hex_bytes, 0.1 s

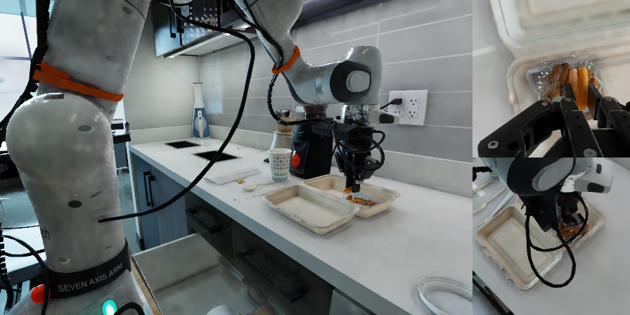R 307 245 659, 0 100 0, -33 0 95, 19. Camera 314, -1 23 97, 100 3 0

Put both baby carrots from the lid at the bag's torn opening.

800800800800800800F65
